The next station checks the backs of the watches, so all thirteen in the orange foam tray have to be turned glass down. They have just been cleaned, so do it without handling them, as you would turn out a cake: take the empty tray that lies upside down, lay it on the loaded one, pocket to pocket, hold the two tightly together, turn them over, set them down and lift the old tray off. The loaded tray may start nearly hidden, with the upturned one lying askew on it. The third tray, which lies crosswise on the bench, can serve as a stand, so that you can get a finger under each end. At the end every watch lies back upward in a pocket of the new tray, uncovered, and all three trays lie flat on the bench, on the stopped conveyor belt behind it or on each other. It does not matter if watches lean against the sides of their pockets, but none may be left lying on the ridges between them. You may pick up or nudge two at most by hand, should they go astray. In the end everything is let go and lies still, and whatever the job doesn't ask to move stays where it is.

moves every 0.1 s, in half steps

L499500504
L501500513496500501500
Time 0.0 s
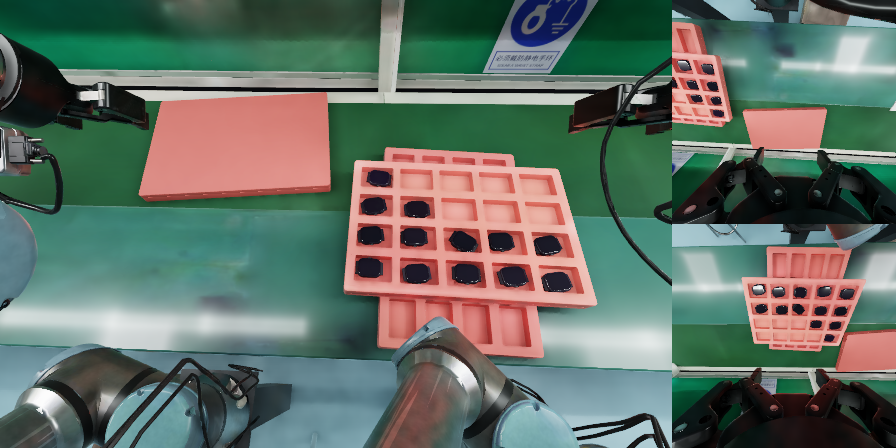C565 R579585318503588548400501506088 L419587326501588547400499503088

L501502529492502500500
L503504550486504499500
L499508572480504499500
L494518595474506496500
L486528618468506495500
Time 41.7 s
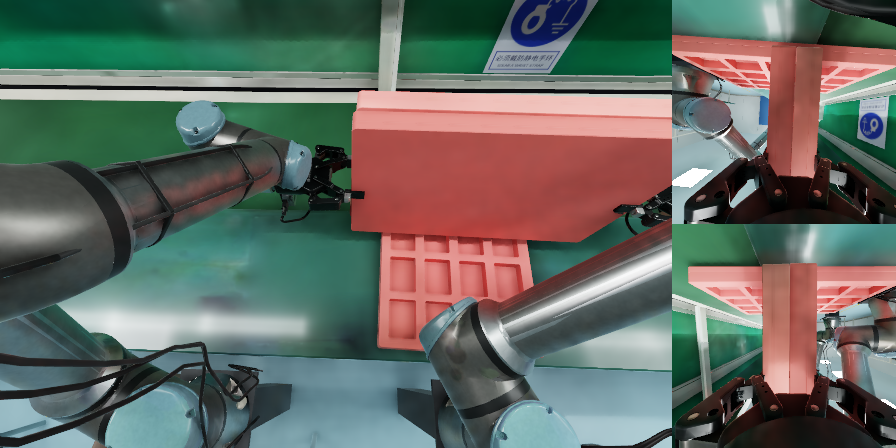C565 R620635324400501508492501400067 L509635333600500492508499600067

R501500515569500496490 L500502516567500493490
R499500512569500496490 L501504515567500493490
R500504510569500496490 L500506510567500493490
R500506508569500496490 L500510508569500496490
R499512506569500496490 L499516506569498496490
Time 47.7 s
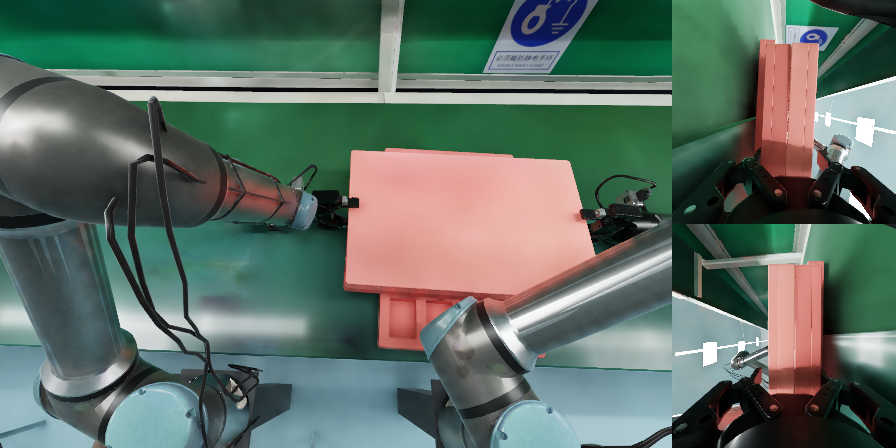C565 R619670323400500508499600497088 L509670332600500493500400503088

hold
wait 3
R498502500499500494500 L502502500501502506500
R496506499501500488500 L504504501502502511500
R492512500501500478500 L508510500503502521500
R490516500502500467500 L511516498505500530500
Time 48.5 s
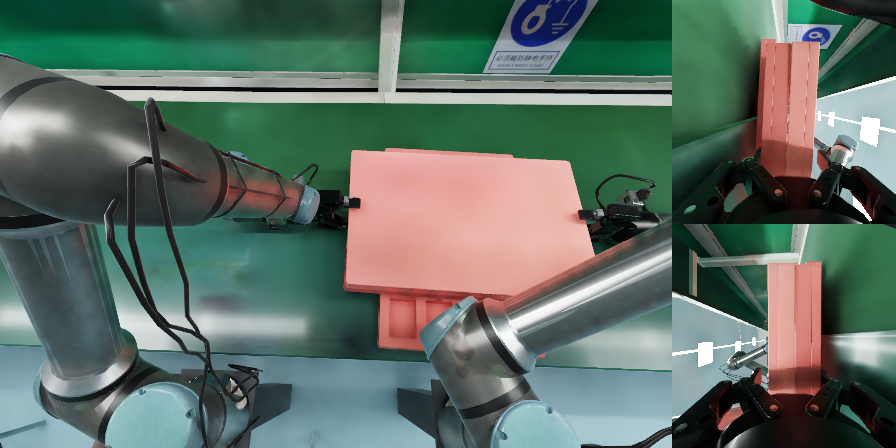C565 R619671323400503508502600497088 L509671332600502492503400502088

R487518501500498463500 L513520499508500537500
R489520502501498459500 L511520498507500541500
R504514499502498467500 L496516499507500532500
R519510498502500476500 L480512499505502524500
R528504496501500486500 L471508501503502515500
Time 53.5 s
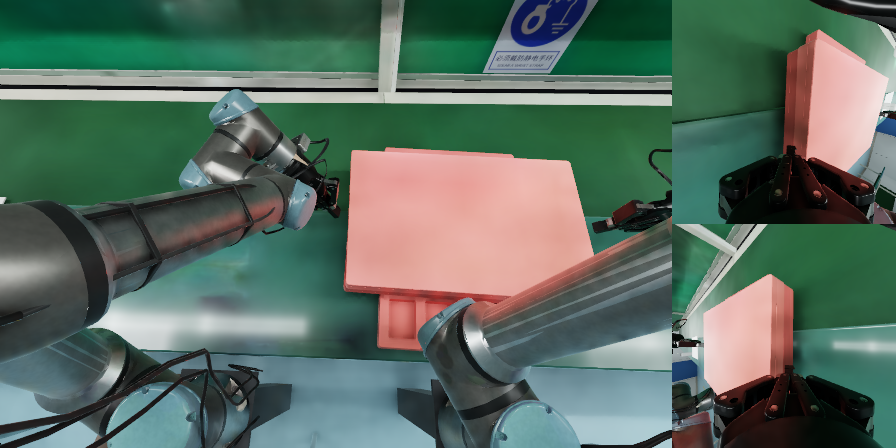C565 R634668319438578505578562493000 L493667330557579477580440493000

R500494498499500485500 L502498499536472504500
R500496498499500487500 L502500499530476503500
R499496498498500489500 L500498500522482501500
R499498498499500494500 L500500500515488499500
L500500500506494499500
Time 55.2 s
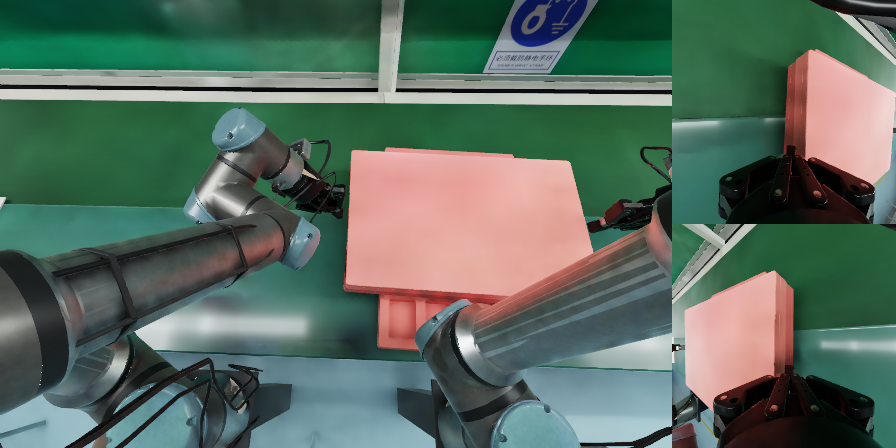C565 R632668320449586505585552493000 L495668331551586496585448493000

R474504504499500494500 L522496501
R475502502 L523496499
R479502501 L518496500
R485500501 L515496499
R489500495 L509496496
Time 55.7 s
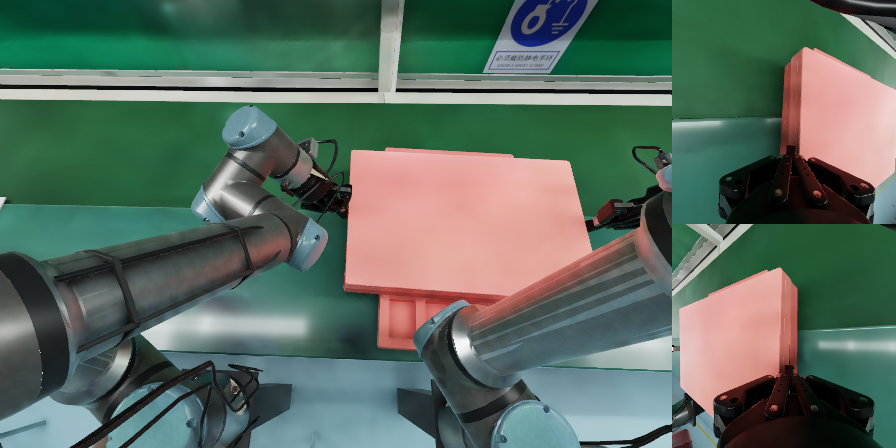C565 R629669320451587505587549492000 L497668331549587496587450493000

R490500491 L509496490
R489500485 L508494485
R488500481 L507494479
R489494479 L506488477
R488490481 L507482479
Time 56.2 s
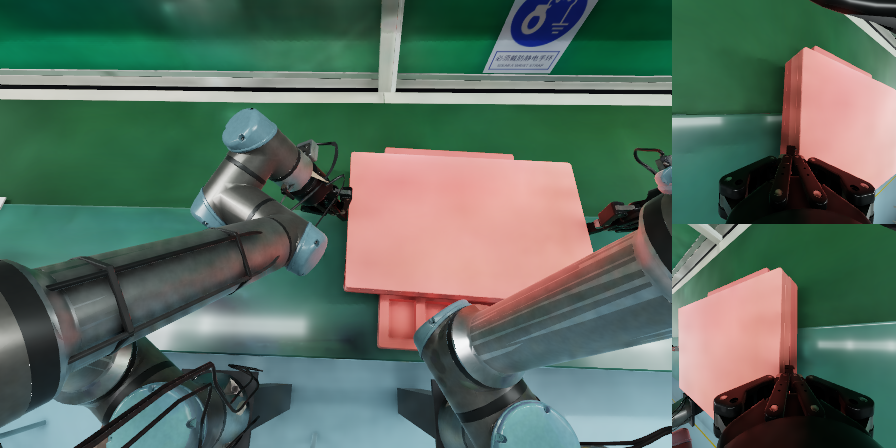C565 R629668318452587505587549492000 L497668329549587496587451494000

R489478485 L506470485
R488468489 L507462489
R489460493 L506454493
R490456498 L507450496
R492460498 L509452498
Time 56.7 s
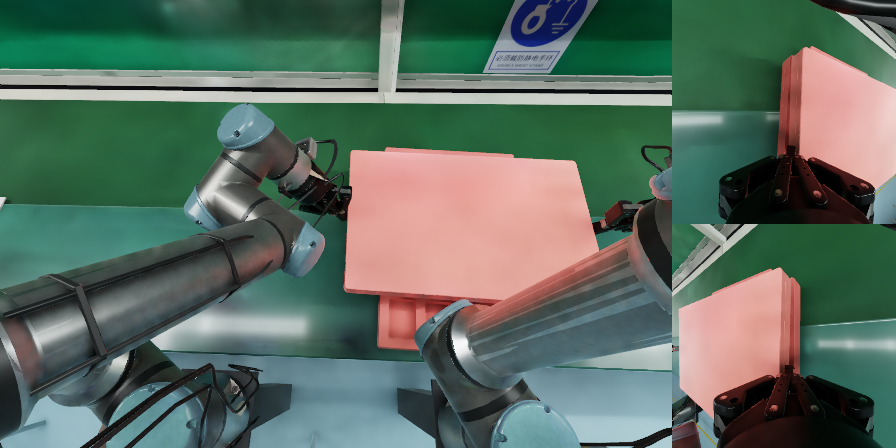C565 R629663316452587505587549492000 L497663327549587496587451494000

R492464500 L509456498
R492476500 L508468500
R492484500 L508476500
R492492500 L508484500
R490496500 L508488500
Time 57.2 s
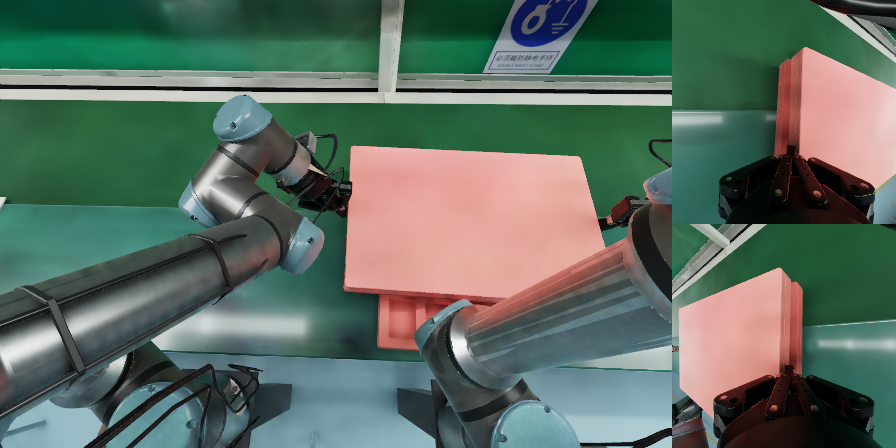C565 R629660317452587505587549492000 L497660327549587496587451494000

R490498500 L508490500
R490500500 L508492500
R492500500 L508492500
R492500500 L508492500
R492500500 L508492500
R490500500 L508492500
R490500500 L508492500
R490502500 L508492500
R490502500 L508492500
R490502500 L508492500
R487502501 L506492501
R485502503 L501492504
R475502511 L491494510
R463502516 L482494514
R456502520 L473494518
R451502523 L468496521
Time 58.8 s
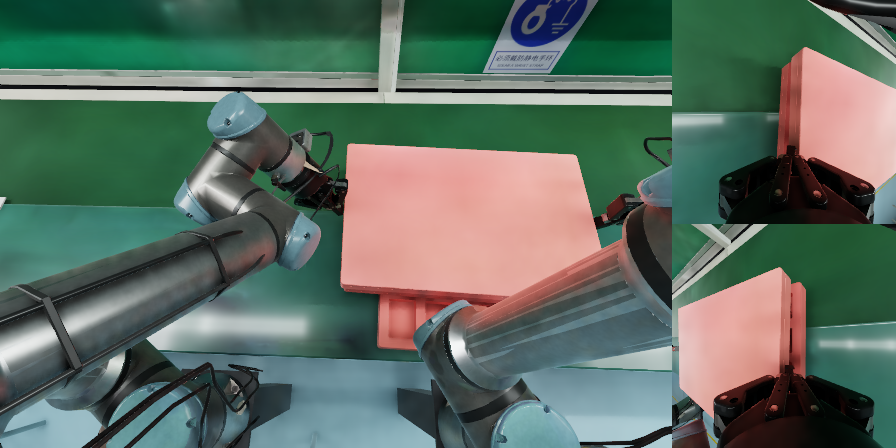C565 R626660318451587504587549492000 L494659328549587496587451493000

R449502525 L466496523
R448502527 L464496522
R448502527 L464496522
R449502525 L466496521
R449502525 L466496521
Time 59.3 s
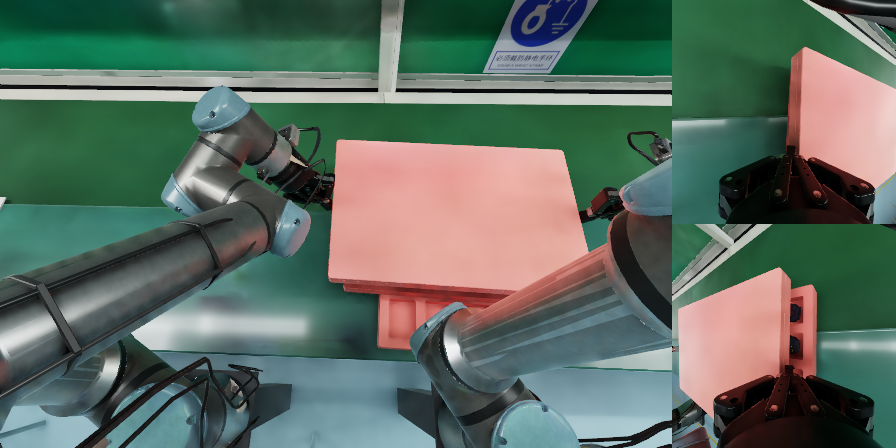C565 R620660322451587504587549492000 L488659332549587496587451493000

R449502525 L466496523
R448502527 L466496523
R448502527 L463496524
R448500527 L463496524
R446500526 L463496524
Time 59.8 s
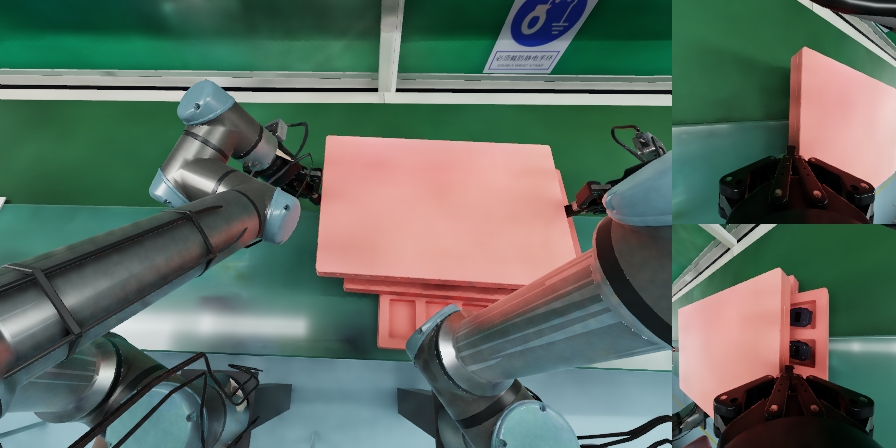C565 R614660325451587504587549492000 L482659335549587496587451493000

R446500526 L463496524
R448502527 L464496522
R449502525 L464496522
R449502525500498502500 L464496522
R449502525 L464496522
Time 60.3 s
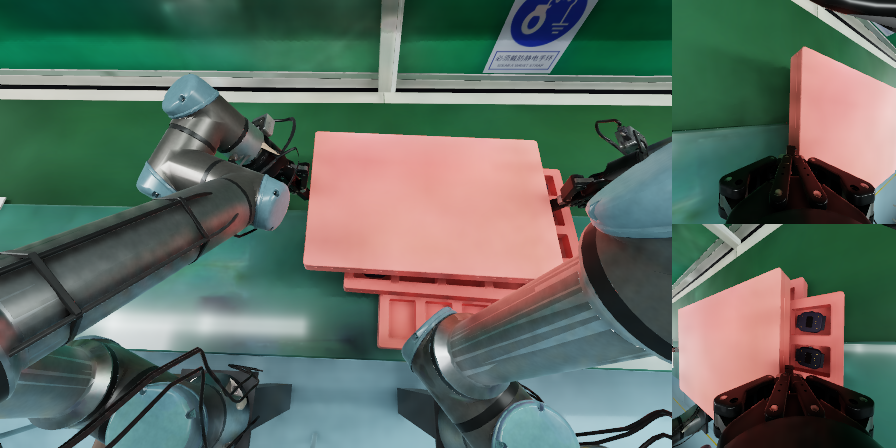C565 R607660329451587504587549493000 L476659339549587496587451493000

R448500527 L463496524
R446500526 L463496524
R446500526 L463496524
R446500526 L463496524
R449500525 L465496525
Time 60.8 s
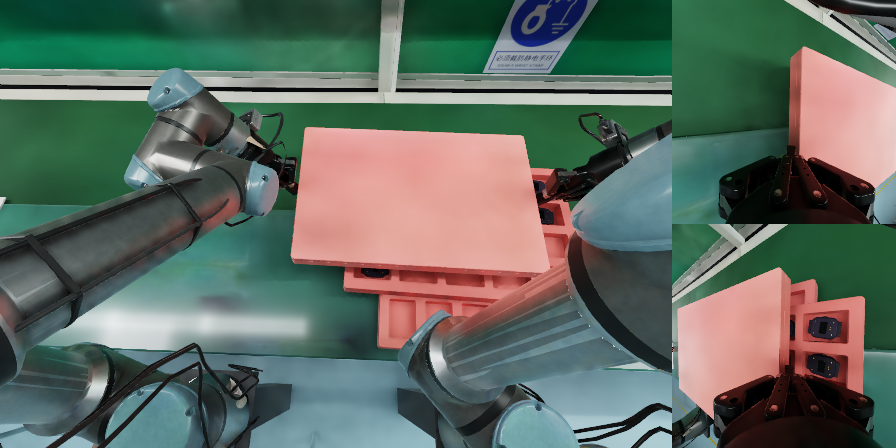C565 R601660333452587504587549493000 L469659342549587496587451493000

R449500525 L465498525
R449502525 L465498525
R447502524 L463498524
R446502526 L463496524
R446500526 L463496524501498496500
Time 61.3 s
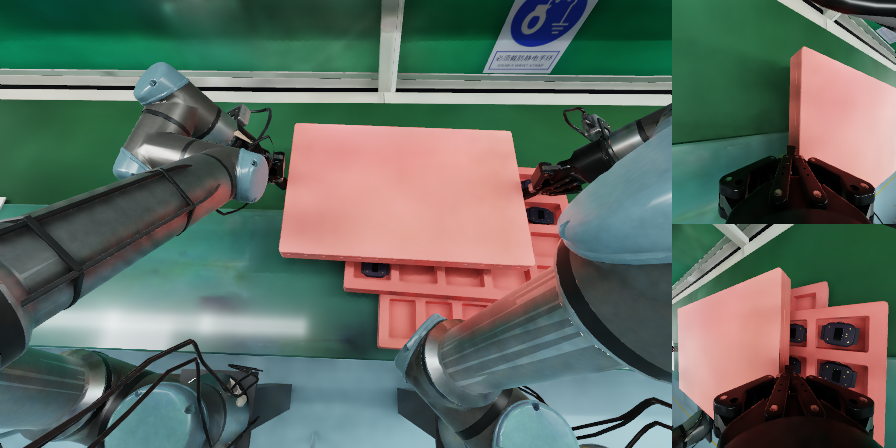C565 R595660336452587504587549493000 L463659345549587496587451493000

R446500526 L463496524
R446500526 L463496524
R449500525 L463498524
R449500525 L464498522
R449502525 L463498524
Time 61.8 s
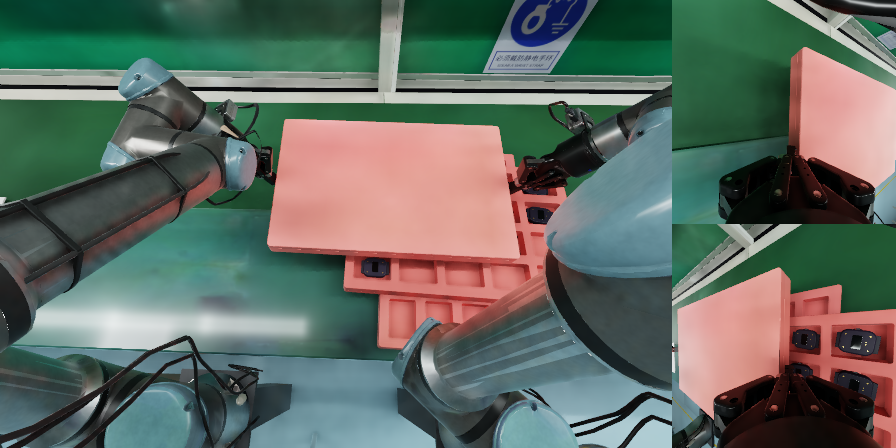C565 R588660340452587504587549493000 L456659349549587497587450494000

R449502525 L463498524
R447502524 L463498524
R447502524 L463498524
R447502524499498504500 L463498524
R447502524 L463496524
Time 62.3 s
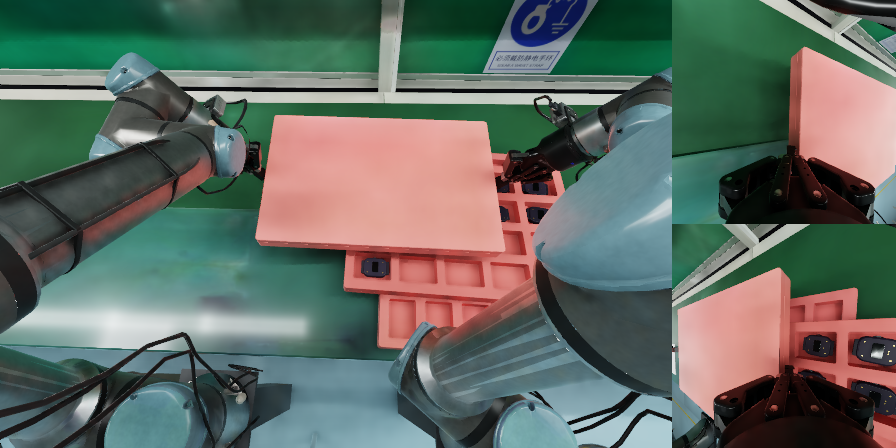C565 R581660344452587504587549493000 L450660353549587497587450494000

R449502525 L465496525
R448502527 L465496525
R448502527 L465498525
R448502527 L465498525
R448502527 L463498524
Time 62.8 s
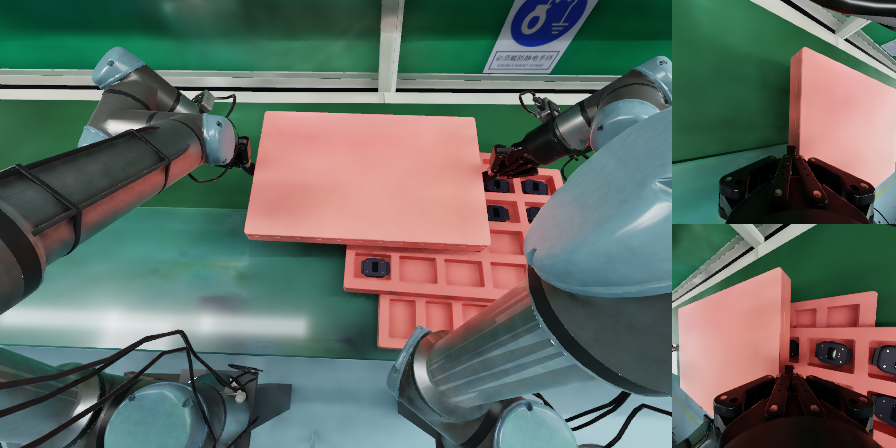C565 R575660348451587504587549494000 L444660356549587497587450494000

R446502526 L463498524
R446502526 L463498524
R446500526 L463498524
R448500527 L465498525
R448500527 L465498525
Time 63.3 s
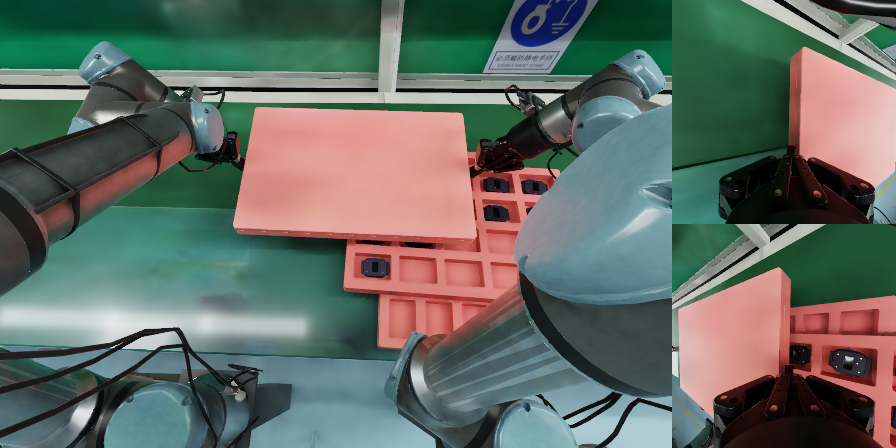C565 R569660351451587504587549494000 L437660360549587497587450494000

R448502527 L465498525
R446502526 L463498524
R447502524 L463498524
R447502524 L463498524
R447500524 L463498524
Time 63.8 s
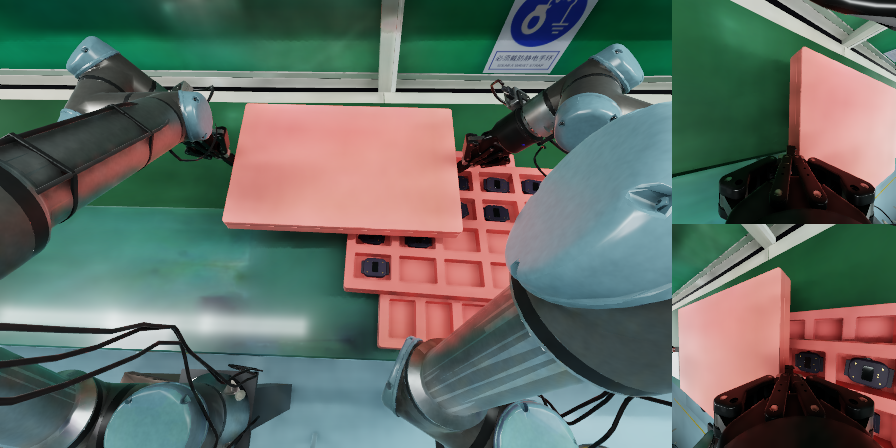C565 R562660355451587504587549494000 L431660363550587497587450494000

R446500526 L463498524
R446500526 L465498525
R446500526 L463498524
R446502526 L463500524
R446502526 L463500524500498498500
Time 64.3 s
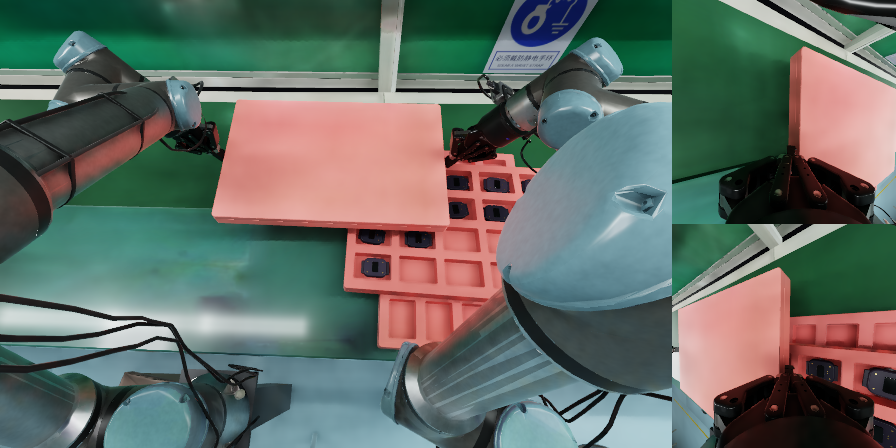C565 R556660359451587504587549494000 L424659367550587497587450494000

R446502526 L463500524
R446500526500498502500 L463500524
R446500526 L463500524
R446500526 L463500524
R447500524 L463500524
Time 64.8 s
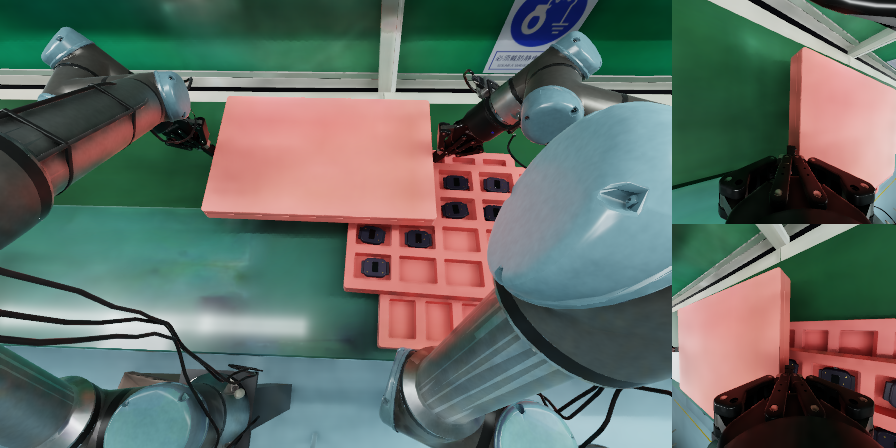C565 R550660363451587503587549494000 L418660370550587498587450495000

R447500524 L463500524
R447502524 L463500524
R446502526 L463500524
R445502526 L463500524
R445500526 L463500524
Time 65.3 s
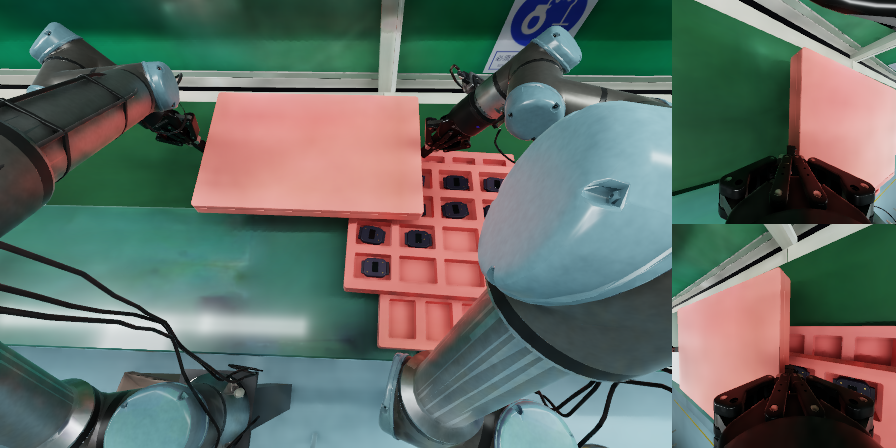C565 R543661366451587503587549494000 L412660374550587498587450495000

R445500526 L463500526
R445500526 L463500526
R447500524 L463500524
R447500524 L463500524
R447500524 L463500524
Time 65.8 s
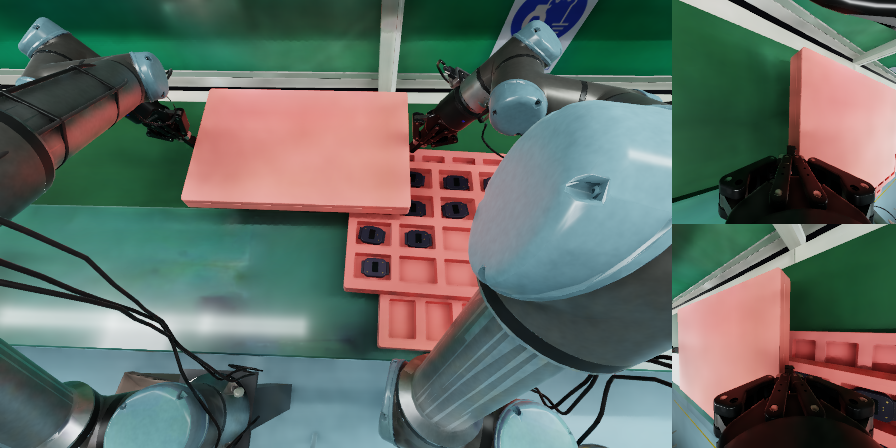C565 R537661370451587503587549494000 L405660377550587498587450495000

R446500526 L463500524
R445500526 L463500524
R445502526 L463500524
R445502526501498502500 L463500524
R445502526 L463500524
